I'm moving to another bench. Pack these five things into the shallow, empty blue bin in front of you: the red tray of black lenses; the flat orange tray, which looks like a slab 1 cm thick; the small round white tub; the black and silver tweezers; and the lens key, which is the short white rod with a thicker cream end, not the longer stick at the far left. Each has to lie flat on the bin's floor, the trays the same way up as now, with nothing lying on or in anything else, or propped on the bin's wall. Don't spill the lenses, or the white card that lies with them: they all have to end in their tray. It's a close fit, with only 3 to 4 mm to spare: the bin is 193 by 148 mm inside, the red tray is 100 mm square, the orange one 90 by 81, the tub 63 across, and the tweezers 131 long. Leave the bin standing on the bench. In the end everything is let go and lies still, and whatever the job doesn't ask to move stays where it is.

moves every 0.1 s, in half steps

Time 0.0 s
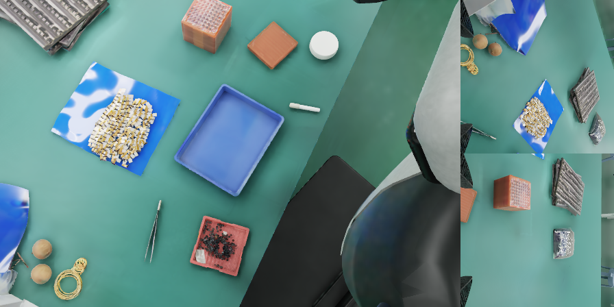C576 R552678384427557536544500590093e633671298 L442680227469559575593502537093e542662173

R492514496496490493500 L508506504497512500460
R483528496494480487500 L515510508493524498460
R466550494492462472500 L527522514489546496460
R457570489489448462500 L540528519483564496460e429450429
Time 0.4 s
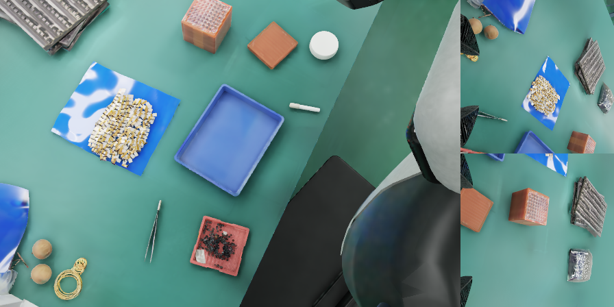C576 R549684382428566523531500595093e637669309 L445682229483562577598503519057e538659169

R450580490492440454500 L544536518480572498460e414438426
R448586491497438450500 L547538518479576500466
R447588490504436449500 L548540520479576502478
R451588492507436449500 L547538521478576505490e392436468
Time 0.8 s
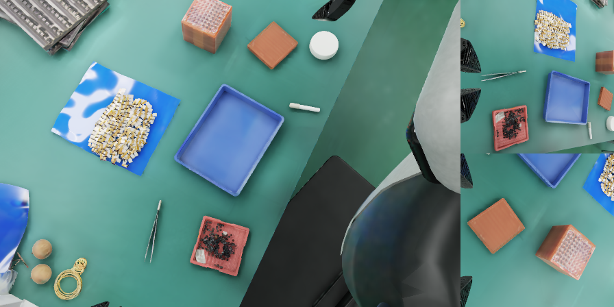C576 R537704379455589492481500598093e633654345 L455689234525573564592503460016e517647158

R451588492514436451500 L545536522481578508500e387426475
R451584497521436453500 L548538517481578508500
R452580493522440458500 L548538517483578511500
R452574496524444464500 L545536519486578514500e386428520
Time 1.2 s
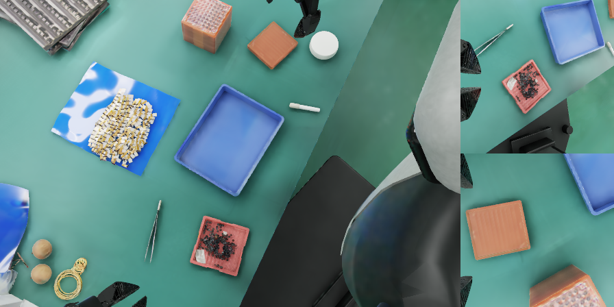C576 R528719378486599491445500583093e614647358 L463695238544581538562503421014e499637156

R465552496519460473500 L545536519487578516500e381412530
R477534498514476483500 L547536515487580516500
R490514503508490494500 L545534517493572516500
R497504500 L525522502495546512500
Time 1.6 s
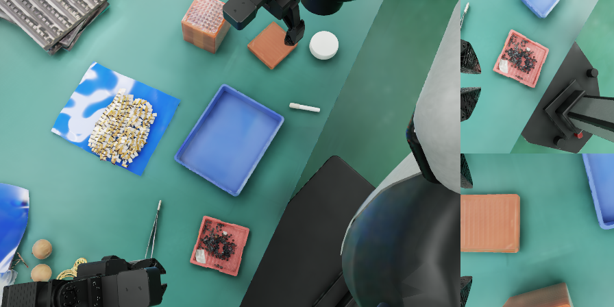C576 R523727377500600500429500570093e602647359 L472701244545589507509503400014e475621166

L529522504495550512500
L537528516499568517500
L552530537506580516500
L553530541512578514500
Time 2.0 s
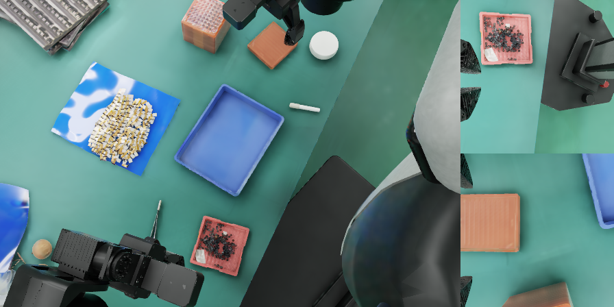C576 R523727377500600500429500570093e602647359 L479707245532594486461499408014e474634175

L551530538512578514500e489552562
Re498490507 L547530534513578512500e485536560
Re498490507 L547528528513580512500
L549530530515578511500
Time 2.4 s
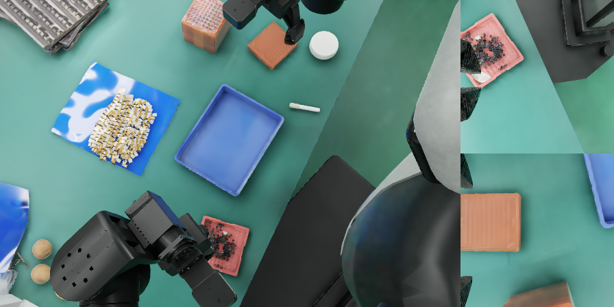C576 R523727377500600500429500570093e602646360 L486713250514597482422500437014e473643185

L551530533518578509500
L550530531520578504500e491520552
L550530528518578503500e491516552
L545528525517574501500
